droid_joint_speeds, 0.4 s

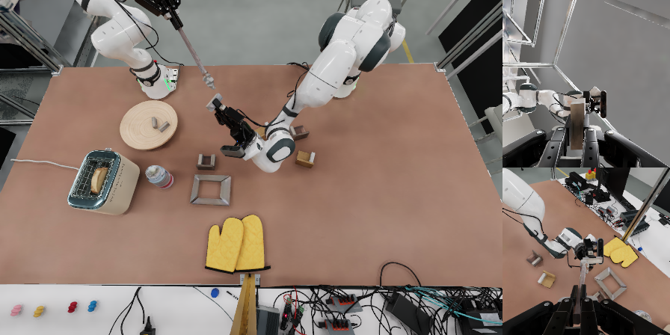R joints 48 -49 5 -136 -5 128 0, 277 -177 570, 50 44 -75, 77 -62 15, 8. L joints -38 52 -3 -87 -126 62 43, 409 -95 406, -34 -58 74, 38 63 67, 18. Camera 828 28 931, -35 -1 -94, 0 100 -1

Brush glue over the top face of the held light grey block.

[0.39, 0.13, -0.75, 0.21, 0.37, -0.20, -0.69, 1.00, 0.00, 0.00, 0.00, -0.01, 0.00, 0.00, 0.00, 1.00]
